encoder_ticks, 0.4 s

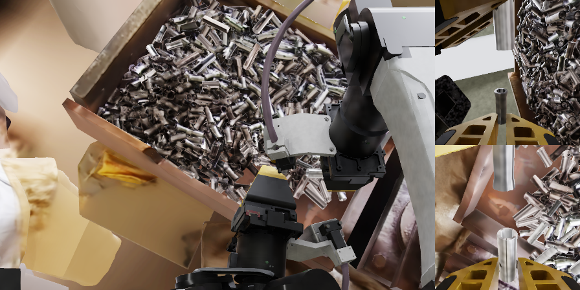R joints 17 117 104 -87 -3 -90, 336 -120 128, -16 1 -99, 95 29 -15, 13. L joints -65 102 46 22 -70 68, 301 -38 143, 97 15 -18, -20 15 -97, 5. Camera 108 -28 702, 36 10 -93, 27 -96 0
2237,3374,3233,1060,2016,1024,13,1311,3207,2574,2299,1249,2826,5

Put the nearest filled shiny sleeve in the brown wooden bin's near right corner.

2235,3368,3237,1056,2002,1006,0,1302,3233,2603,2287,1239,2808,0
